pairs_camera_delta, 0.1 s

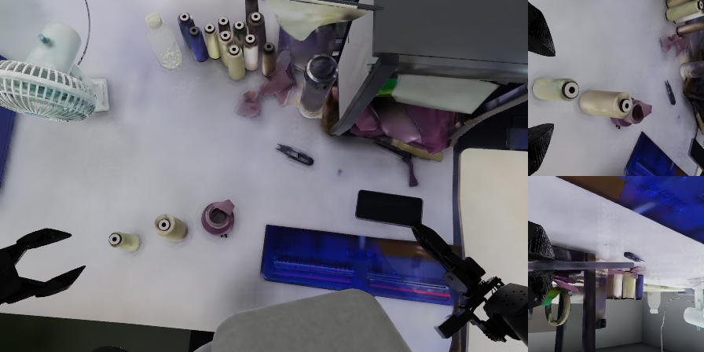R 358 121 887, -60 -71 37, -14 -36 -92, 9. L -390 157 783, 66 -21 72, 51 84 -21, 69. Camera 980, 0 -25 -97

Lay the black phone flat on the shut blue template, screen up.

R: position x=-12 y=+80 z=-11 rotation rx=-3.5 ry=-0.7 rz=-9.1 grip=-9 | L: grip=+1
